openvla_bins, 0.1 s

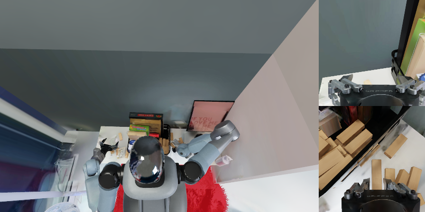R 137 382 1414, -14 19 97, 77 -60 23, 31. L -382 276 1251, 20 -41 89, 97 21 -12, 104. Camera 1445, -1 -50 -87

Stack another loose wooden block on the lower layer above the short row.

128 129 130 128 128 128 72 128 128 128 128 128 128 255
